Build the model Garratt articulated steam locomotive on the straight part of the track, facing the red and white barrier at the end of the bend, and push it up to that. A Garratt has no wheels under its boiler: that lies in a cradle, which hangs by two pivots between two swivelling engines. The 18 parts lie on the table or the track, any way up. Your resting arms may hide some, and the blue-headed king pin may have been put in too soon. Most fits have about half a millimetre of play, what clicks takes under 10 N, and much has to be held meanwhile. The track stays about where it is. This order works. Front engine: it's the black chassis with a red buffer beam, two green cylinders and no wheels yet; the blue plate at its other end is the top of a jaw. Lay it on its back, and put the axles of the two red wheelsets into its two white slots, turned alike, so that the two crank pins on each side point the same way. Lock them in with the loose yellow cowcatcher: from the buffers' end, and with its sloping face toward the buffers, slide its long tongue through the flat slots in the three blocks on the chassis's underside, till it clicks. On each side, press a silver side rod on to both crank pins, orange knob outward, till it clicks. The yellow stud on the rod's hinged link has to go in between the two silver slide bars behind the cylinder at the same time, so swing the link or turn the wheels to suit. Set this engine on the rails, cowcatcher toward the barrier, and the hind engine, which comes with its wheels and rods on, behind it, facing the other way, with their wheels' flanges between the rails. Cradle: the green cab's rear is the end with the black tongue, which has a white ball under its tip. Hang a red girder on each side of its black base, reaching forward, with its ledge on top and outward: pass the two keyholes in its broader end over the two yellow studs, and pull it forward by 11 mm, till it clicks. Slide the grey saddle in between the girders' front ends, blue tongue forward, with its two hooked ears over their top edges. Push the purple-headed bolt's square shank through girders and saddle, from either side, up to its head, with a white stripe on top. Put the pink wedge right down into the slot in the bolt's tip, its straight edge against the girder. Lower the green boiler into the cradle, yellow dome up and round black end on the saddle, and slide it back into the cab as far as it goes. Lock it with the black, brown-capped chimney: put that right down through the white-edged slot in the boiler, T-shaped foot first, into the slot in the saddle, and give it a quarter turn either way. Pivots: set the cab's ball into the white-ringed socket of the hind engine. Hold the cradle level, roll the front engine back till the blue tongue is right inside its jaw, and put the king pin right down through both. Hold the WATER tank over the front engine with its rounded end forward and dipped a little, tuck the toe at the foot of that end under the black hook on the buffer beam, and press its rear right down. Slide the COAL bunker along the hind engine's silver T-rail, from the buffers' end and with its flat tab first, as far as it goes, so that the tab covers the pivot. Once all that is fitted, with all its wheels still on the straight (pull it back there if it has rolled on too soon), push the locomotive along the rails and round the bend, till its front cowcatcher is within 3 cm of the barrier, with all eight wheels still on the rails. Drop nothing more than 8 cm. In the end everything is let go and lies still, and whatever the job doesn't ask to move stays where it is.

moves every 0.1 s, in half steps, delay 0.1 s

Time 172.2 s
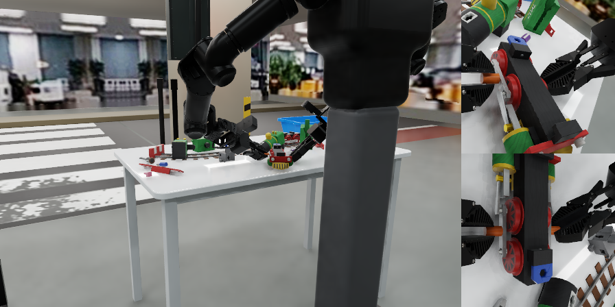C513 R560579575431572502503500600013e672485592 L535575576574548547499570429013e490492494

L506500499
L506500499
L506500499
L506500499
L506500499
L506500499
L506500499
L506500499
L506500499
L506500499
L504500498
L506500499
L506500499
L504500498
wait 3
R498500499500500500514 L503500500500500500514
R498500499500500500509 L503500500500500500509
R498500499500500500507 L503500500500500500507
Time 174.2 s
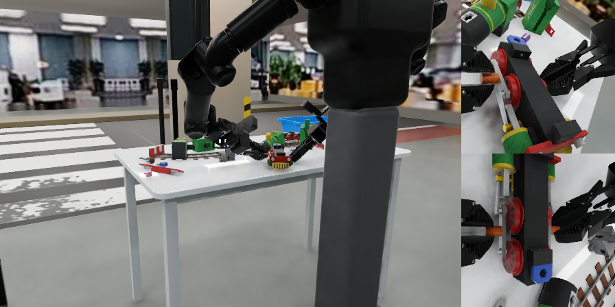C513 R559579575431572502503500600019e672485592 L537575576575548546499570429019e490492494

L494502501
L494500501
L494500501
L494500501
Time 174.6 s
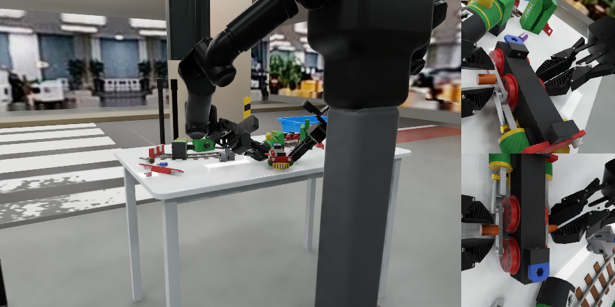C513 R559579575431572502503500600020e673485592 L537575576575548546499570429020e490492493

R517486498498500499505 L481490492
R530472498498500499505 L467482484
R530468501 L465480483
R521474496 L478482490
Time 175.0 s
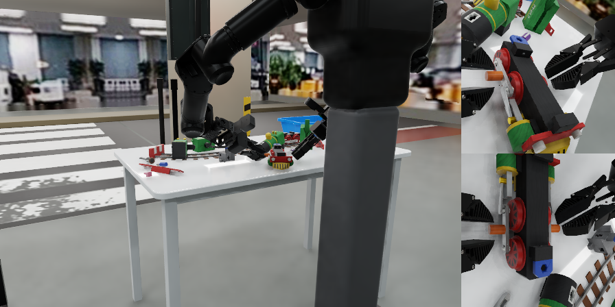C513 R563575575431573502503500600023e676483593 L533574573574548546499570428020e489490492

R518480497500500500522 L482482493501500498526
R514482498500500500522 L484484495501500498526
R511486499500500500517 L483488496502500501520
R508488499502500501507 L484490497502500501509
